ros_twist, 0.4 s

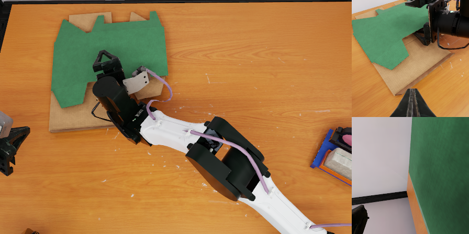R 477 192 69, 91 34 -26, -25 -7 -97, 87. L 259 339 155, 72 -48 -50, -55 -84 1, 0. Camera -7 -6 850, 40 2 -92, 0 -100 -2

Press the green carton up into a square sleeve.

right_twist: {linear: {x: 0.001, y: -0.001, z: 0.000}, angular: {x: 0.00, y: 0.00, z: 0.00}}
right_gripper: {position: 0.088}
left_twist: {linear: {x: 0.000, y: 0.001, z: 0.000}, angular: {x: 0.00, y: 0.00, z: 0.00}}
left_gripper: {position: 0.000}
